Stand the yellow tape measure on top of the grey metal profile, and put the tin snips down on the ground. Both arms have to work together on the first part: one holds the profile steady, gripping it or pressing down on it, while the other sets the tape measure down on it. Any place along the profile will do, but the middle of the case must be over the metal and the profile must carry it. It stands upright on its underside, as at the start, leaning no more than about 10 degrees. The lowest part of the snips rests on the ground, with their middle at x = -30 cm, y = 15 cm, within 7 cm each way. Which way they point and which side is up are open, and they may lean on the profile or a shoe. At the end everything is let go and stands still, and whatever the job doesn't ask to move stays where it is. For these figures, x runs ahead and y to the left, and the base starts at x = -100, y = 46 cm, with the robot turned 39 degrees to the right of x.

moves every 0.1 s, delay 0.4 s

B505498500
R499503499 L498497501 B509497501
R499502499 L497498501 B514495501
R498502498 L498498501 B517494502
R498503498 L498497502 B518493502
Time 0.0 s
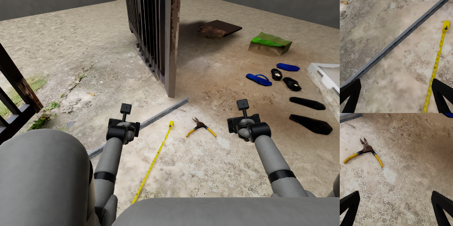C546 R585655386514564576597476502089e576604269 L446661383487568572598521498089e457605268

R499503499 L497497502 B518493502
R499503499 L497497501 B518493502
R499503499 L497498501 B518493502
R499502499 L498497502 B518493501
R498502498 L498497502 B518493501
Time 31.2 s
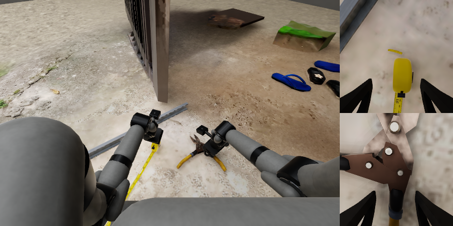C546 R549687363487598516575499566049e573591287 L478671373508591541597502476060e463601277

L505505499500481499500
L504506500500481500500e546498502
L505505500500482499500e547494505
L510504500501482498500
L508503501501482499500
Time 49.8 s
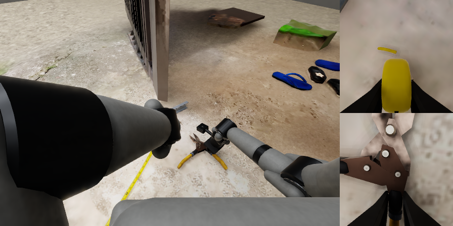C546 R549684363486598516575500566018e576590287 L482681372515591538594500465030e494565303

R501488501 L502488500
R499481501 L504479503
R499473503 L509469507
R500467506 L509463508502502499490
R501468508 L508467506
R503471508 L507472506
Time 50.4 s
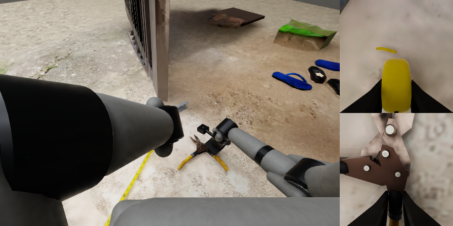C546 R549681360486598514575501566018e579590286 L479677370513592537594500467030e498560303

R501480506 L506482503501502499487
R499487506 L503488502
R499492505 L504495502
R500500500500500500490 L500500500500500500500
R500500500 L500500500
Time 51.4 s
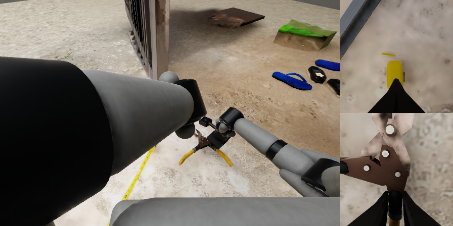C546 R550670360487598513575501566018e584588284 L480663372513591539594501466000e504550303

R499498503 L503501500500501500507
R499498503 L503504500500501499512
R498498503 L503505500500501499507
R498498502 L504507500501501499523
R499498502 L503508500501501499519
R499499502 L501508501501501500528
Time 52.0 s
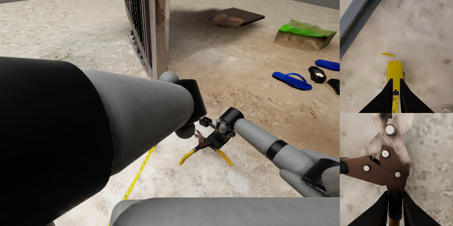C546 R550670360487598513575501566018e584588284 L480663372514591539594500466011e503550303

R499499502 L501508503501501500520
R499499502 L502505503501501500510e503508499
R499499502 L501504501501501499510e505507498
R500499502 L502505498500501499510
R500499502 L508506497499501498505
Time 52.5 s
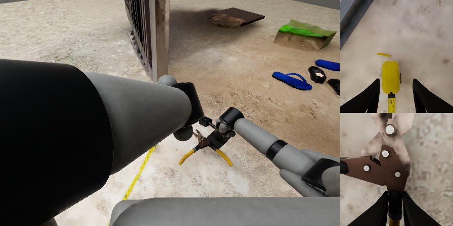C546 R550669360487598514575501566018e584588284 L482666371515591539594499465050e503552303

R499499502 L507503498
R499499502 L506501501
R499499502 L505501501
L505500501
L505500501
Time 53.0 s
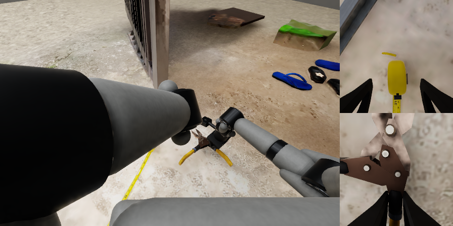C546 R550669360487598514575501566018e584588284 L479667372514591539594501466059e503554303

L505500501
L505500501
L505500501
L504501500
L502501500
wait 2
L500504500
L499507499500499500500
L499509499500498500500
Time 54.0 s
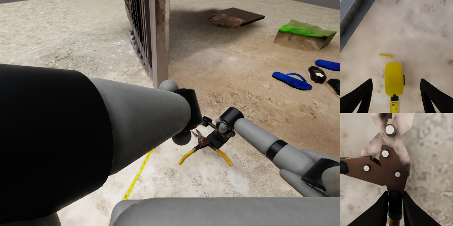C546 R550669360486598514575501566018e584588284 L480667372515591539594500465059e503554303

L497510497
L493509498500497501500
L492509498500497502500
L494508499500498502500e501508499
L495508498e501509499
L496510496499498500500
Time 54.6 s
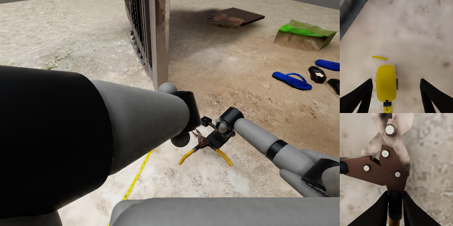C546 R550669360486598514575501566018e584588284 L482670372516590540594498466059e502556303

L499511495
L499511497
L494510498
L492508498
L495508498
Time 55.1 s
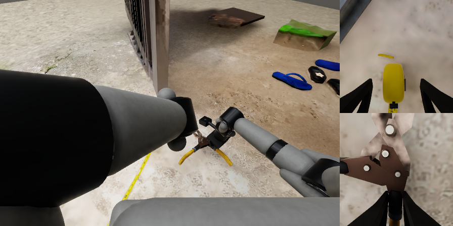C546 R550669360486598514575501566018e584588284 L482673371516590540595498468059e501559303

L496508500
L496509499
L494511498
L494509498
L495507498
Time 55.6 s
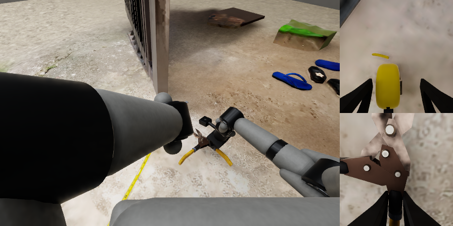C546 R550669360486598514575501566018e584588284 L482677372516590540595498468059e499562303

L495506498
L496507499
L495508499
L495506498
L494503498
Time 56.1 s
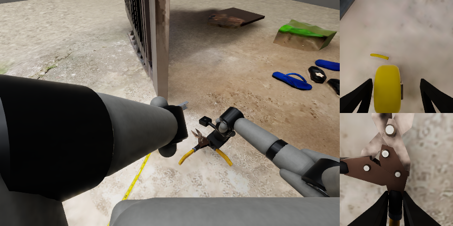C546 R550669360486598514575501566018e584588284 L482679371516590540595498468059e497564302

L495502499
L496502499
L495502499
L495502499
L495502499
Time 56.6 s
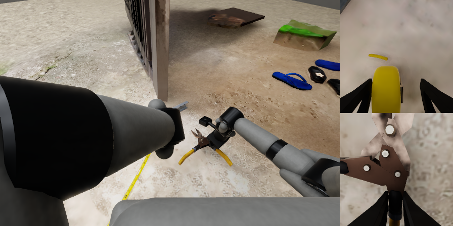C546 R550669360486598514575501566018e584588284 L482681371516590540595498468059e496565302

L495502499
L495502499
L497502499
L498502499
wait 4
L497501500500499501493
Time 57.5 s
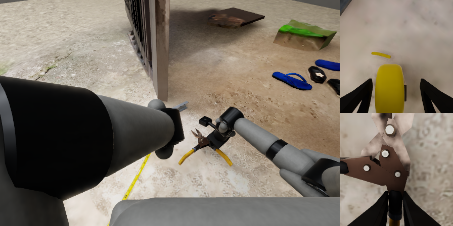C546 R550669360486598514575501566018e584588284 L480681371514591540595499469058e496565302

L495501500500499501493
L496501500500500500460
L498501500500500500460
L500500500500500499463
L502500500500501499471
L502500500500500499471
L503501500500500499471
L503501501
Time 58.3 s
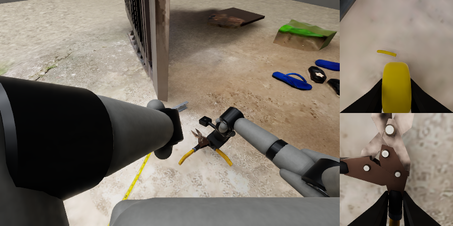C546 R550669360486598514575501566018e584588284 L479681371513591540595500470030e495565302

L502500500
hold
L502500500
L502500501
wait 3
L502501500
hold
L501498500
L501495500
L499487500
L502478502
L505468507
L505463508502502500490
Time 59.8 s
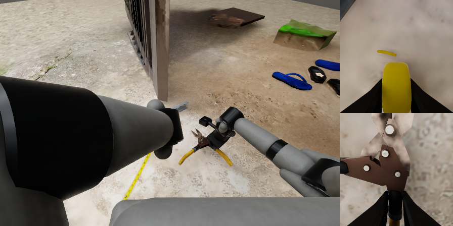C546 R550669360486598514575501566018e584588284 L477680369512591539596500471030e497563303

L505466507
L504471507
L502479507
L500485506
L501492504
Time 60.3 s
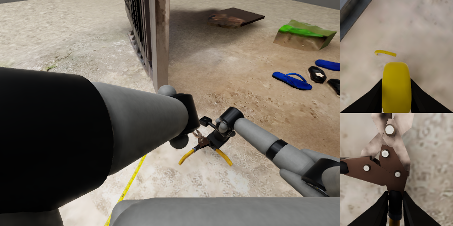C546 R550669360486598514575501566018e584588284 L478667369513591539596499471030e502554303

L501497502
L501499502
L501499502
L501499502
hold
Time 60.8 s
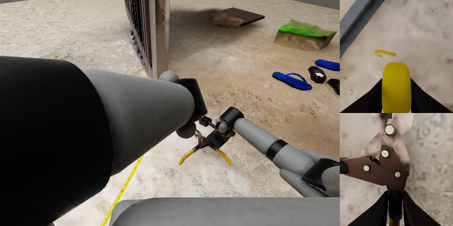C546 R550669360486598514575501566018e584588284 L478663371512591540596500471030e504549303

L501499502
L501499502
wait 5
B501505506
B501510511
B501515515
B501518518
B501519518
B501519518
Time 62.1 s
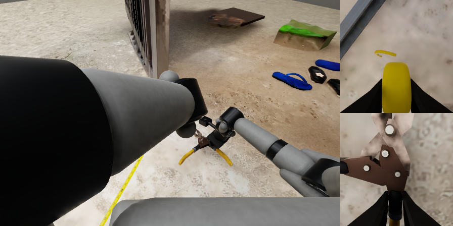C546 R550669360487598514575501566018e584588285 L478662371513591540595500470030e503549303

B501519518
B501518518
B501518518
B500518518
B500519518
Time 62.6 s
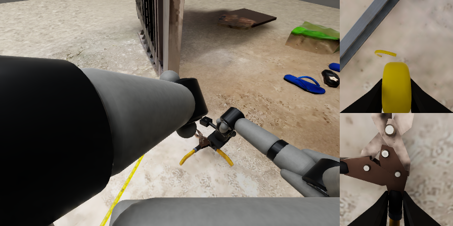C546 R550669360487598514575501566018e585588284 L478662371513591540595500470030e504549303

B500519518
B500519518
B500519518
B500519517
B500519517
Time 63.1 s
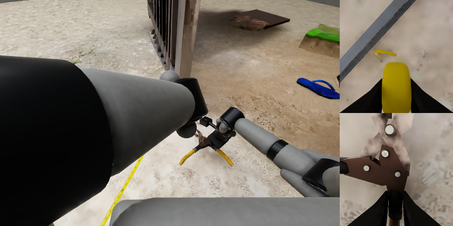C546 R550669360487598514575501566018e585588284 L478662371513591540595500470030e504549303

B500519518
B500519518
B500519518
B500519518
B500519518
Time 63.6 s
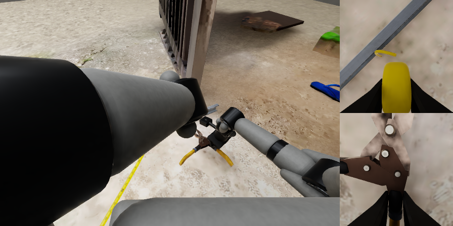C546 R550669360487598514575501566018e584588284 L478662371513591540595500470030e504549303

B500519518
B500519518
B500519518
B500519518
B500519517
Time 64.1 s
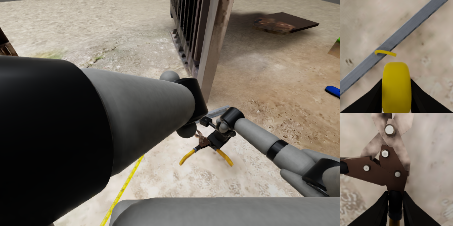C546 R550669360487598514575501566018e584588284 L478662371513591540595500470030e504549303

B501519517
B501519518
B501519518
B500519518
B500519518
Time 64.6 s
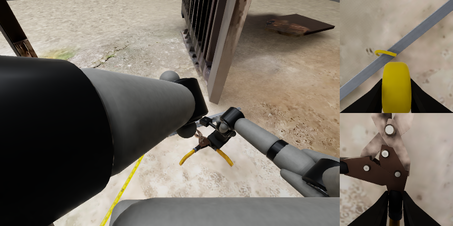C546 R550669360487598514575501566018e584588284 L478662371513591540595500470030e504549303

B500519518
B500519518
B500519518
B500519518
B500519517
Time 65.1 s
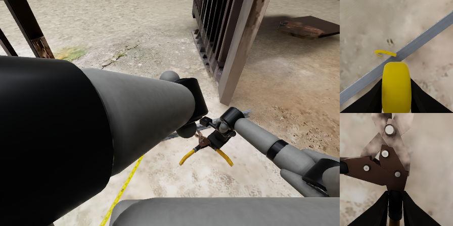C546 R550669360487598514575501566018e584588284 L478662371513591540595500470030e504549303

B500519517
B500514512
B500510507
B500505503
hold
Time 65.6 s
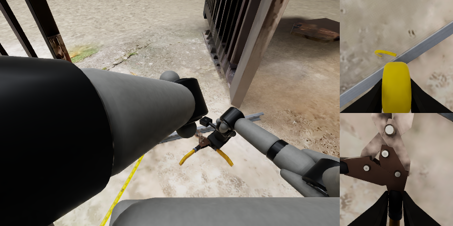C546 R550669360487598514575501566018e586588284 L478662371513591540595500470030e505549303

hold
hold
hold
R498501498500500500509 L499501500500502500490
R496500496 L497501499500503500490
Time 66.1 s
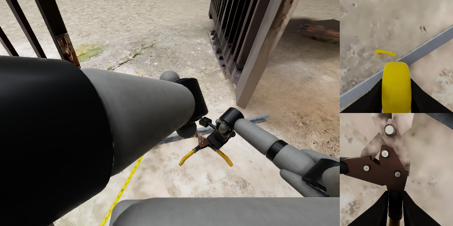C546 R550669359487598513575501566018e584588284 L478662371513591540595500470030e504549303

R490499490500499500504 L495501498500507499490
R486501483499499501490 L492501497500509500490
R481501477 L486502497500513500490
R477501472500499500490 L482502497500516500490
R474505470 L480502496500517501490e499517500
R473509468499499501490 L482504493499517501490
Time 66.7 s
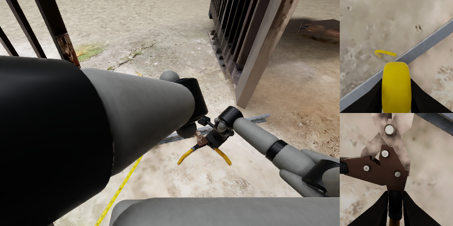C546 R545666358486598516575500567018e584590282 L478662370519590538591499458030e503551303

R473513470498499501490 L486505492499517500490
R471515472499498501490e490513488 L488505493499517499490
R474519476e490511490 L485504494499517500490
R479520481499499501490 L480503494499516501490
R487515487 L484504494499509501490
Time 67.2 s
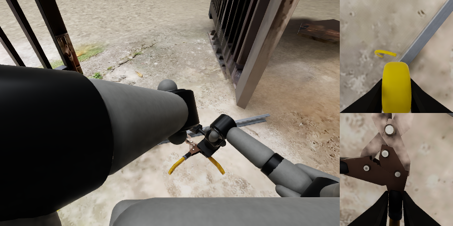C546 R535668346486598515573500568018e582595276 L469661370528590533576500435030e501556304

R493516492 L487504494499510500490e493519498
R494519495 L488502496499515500490e491523497
R495516495 L491504496500510500490
R497514496 L490506493499507500490
R497514497 L491504495499508500490
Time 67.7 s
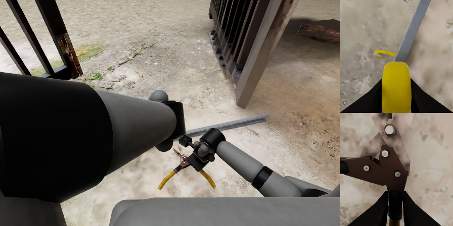C546 R527675338486598514572500569018e578599272 L463661369536590523553500415030e495563304

R498514497 L492502498500508500490e493518496
R498512497 L492500500501507500490e495518495
R496509497 L495504496500505500490
R497509497 L495505494499505500490
R497511496 L495503497499506499490
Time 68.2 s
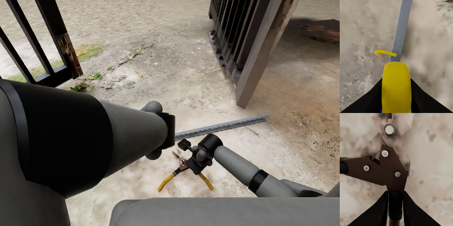C546 R527681337487598514572500569018e576600272 L459660368539590518540501408030e491569303

R497512496 L495500500500506500490
R497509496 L494499501501503501490e497510497
R497505496 L498500501e500509497
R498505495 L499503498
R498505495 L500503497
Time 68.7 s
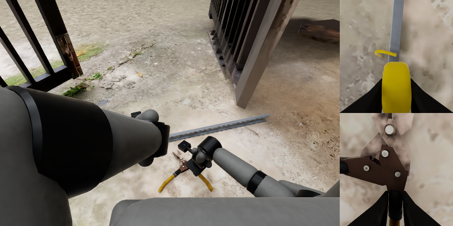C546 R527684338487598515572499569018e575600272 L458662366541590513532499405030e489573302

R498505496 L500503498
R498505496 L500503498
R498505495 L501502498
R498505495 L501502498
R499505495 L499502498
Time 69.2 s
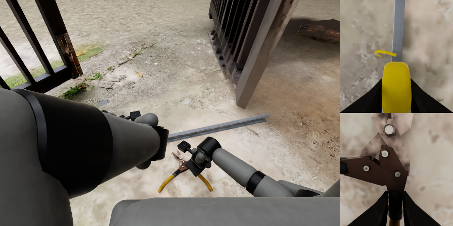C546 R526684338487598515572499569018e575600273 L456661367540591514531501405030e488574302

R499505495 L499502498
R498505495 L499502498
R498505495 L499502498
R499505495 L499502498
R499505495 L500502498
R498505495 L500502498
R498505495 L499502499
R499505495 L499503498
R499505495 L500502499
R499505495 L501502499
R499505495 L501502499
R498505495 L501502499
R499504497 L500502499
R499503498 L500502499
R499502498 L501502499
R499502499 L501502499
R499503498 L500502499
R499503498500500501528
R499502498500500501528
R500503497499500500520
R501504496
R502504496
R501503496
R501504496
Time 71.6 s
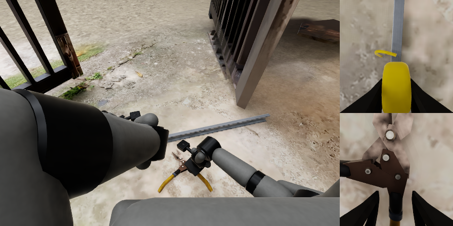C546 R526683339485598516572499569043e575600273 L456661367540591513531501405030e488574302

R502501497
R502497497
R501487497 L500502501
R502480498 L500502501
R504477506501502502496 L500503500
R504476514503503503500 L500503501
R505482514503503502500 L499502501
R505486518504503504490 L498502501
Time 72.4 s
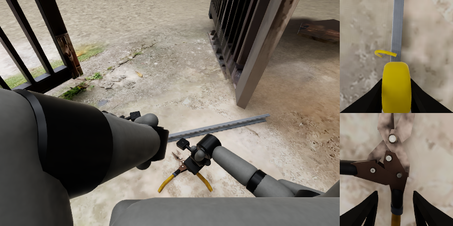C546 R524677339484597516572501569043e576600272 L457662366541590513530500405030e488575301

R505487525506505505490 L498501503
R506486530507506506495 L498501502
R501491530508508506494e496502503 L498501503e499507498
R499496533509511506494e488506501 L498502503e499507497
R500503534510512506489 L498504500
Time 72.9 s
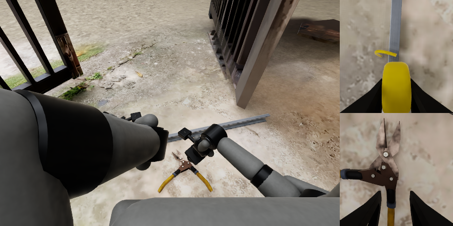C546 R526667350479594526576500564030e577600273 L457663366541590512531499405030e488575301

R502508534510513506493 L497504499499499500490
R501513515504508503500 L497502501
R500512515504508503493 L498501502
R502509525507510503493 L498500503
R502508520506508503500 L498500503
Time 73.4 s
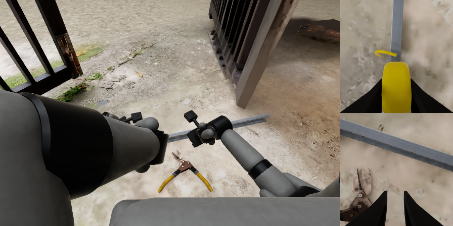C546 R526662369474584547586498551017e573601274 L457664366541590513531499405030e488576301

R500509514504506503500 L498501502
R502509515504507502500 L498501503
R502508514504507502500 L499501503
R500505512503505502500 L498501502
R502505509502504501500 L498501502
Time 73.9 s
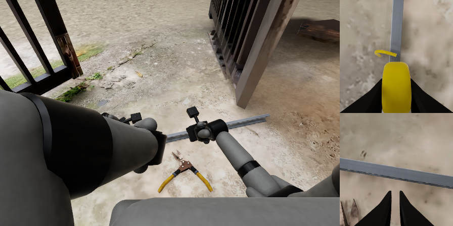C546 R526665380476577559592499538010e565602276 L457664366541590513531499405030e487577301

R503507507502504500490 L498501502
R503505507502504500490e488502501 L499500502
R502504506501503501500e489502501 L498500502
R499504505501503502500 L499501502
R497506504501502502500 L499501502
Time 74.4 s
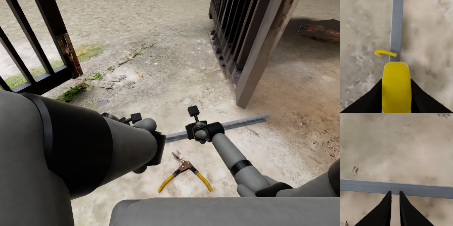C546 R527668385479573565595500530000e560602278 L457665366542590512531499405030e486577301

R501507501 L498500503
R502505499 L498500503
R501505498 L498500503
R501505498 L498500503
R502505498 L498500503
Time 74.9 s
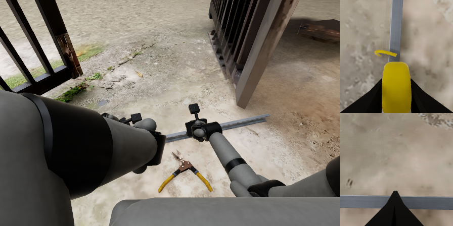C546 R527667388480571568596501527000e556602279 L457665366542590512531498405030e486577300

R502505498 L498500503
R502505497 L498500503
R501505497 L498500502
R501505497 L499500502
R502505498 L498500502
R502504498 L499500502
R502505498 L499500502
R501505497 L499500502
R501505498 L499500502
R502505498 L499500502
R501504498
R501504498
R502504498
R501504498
R502505497
R502505497
R502505497
R502505498
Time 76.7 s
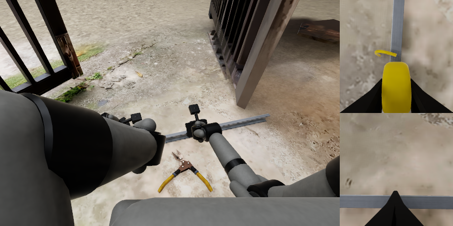C546 R527668388481570568596501527000e556602279 L457665367541590513531499405030e486577301

R501505497
R501503498
R502504498
R502507497
R502509496
R502509496
R502510495500501499500
R502510495
R501511494
R501511495
R501509497
R501509498e493502499
R501508498e493502499
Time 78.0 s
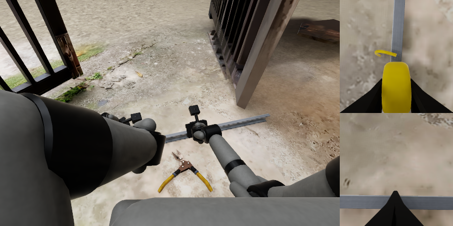C546 R527670388481570569596500526000e556602279 L457665367541590513531499405030e486577301

R497509496
R497511495
R498511496
R499509498
R500508498
